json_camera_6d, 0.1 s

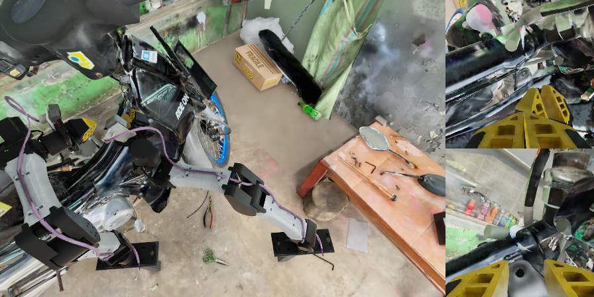R -291 -106 751, -35 -88 31, 83 -44 -33, 27. L -396 -73 724, 66 -53 53, 38 -38 -85, 0. Camera 908, -2 -52 -85
{"right": {"position": [-0.291, -0.106, 0.751], "rotation": [-0.431, -0.147, -0.891, 0.834, -0.442, -0.331], "gripper": 0.027}, "left": {"position": [-0.396, -0.073, 0.724], "rotation": [-0.647, -0.761, 0.051, 0.377, -0.377, -0.846], "gripper": 0.000}}

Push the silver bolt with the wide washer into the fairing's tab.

{"right": {"position": [-0.293, -0.106, 0.754], "rotation": [-0.424, -0.138, -0.895, 0.834, -0.444, -0.327], "gripper": 0.028}, "left": {"position": [-0.397, -0.073, 0.724], "rotation": [-0.647, -0.760, 0.054, 0.374, -0.378, -0.847], "gripper": 0.000}}
